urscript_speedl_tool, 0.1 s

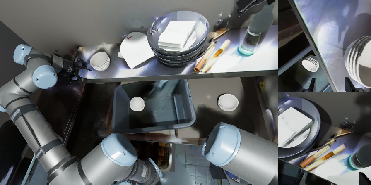R 264 331 444, -15 86 48, 97 3 25, 87. L -448 551 501, 25 91 32, 50 -41 77, 51. Camera 1062, -23 83 51, 96 26 0

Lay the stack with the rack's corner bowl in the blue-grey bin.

speedl(in_tool([0.000, 0.000, 0.000, 0.00, 0.00, 0.00]), a=5) # right
rq_move(1) # right
speedl(in_tool([0.037, 0.045, 0.004, -0.13, -0.02, 0.10]), a=5) # left
rq_move(106) # left
